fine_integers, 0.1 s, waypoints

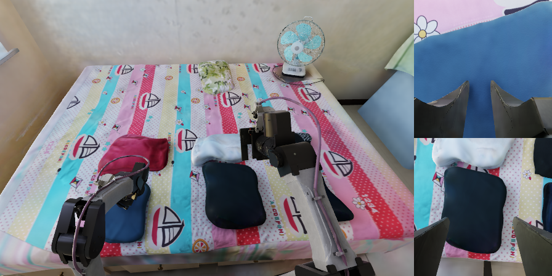R 378 -228 355, 79 7 -61, 8 -100 0, 84. L 367 314 53, 18 72 -67, 96 -27 -4, 28. Camera -58 -37 894, 68 -4 -73, -7 -100 -1
37841,-22757,35495,-27810,-1077,-13714,8450,36704,31375,5299,-19947,-14771,-8443,2831

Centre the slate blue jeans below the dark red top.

37868,-22837,35436,-27863,-1182,-13787,8526,37039,30435,8600,-20031,-14924,-8664,3636
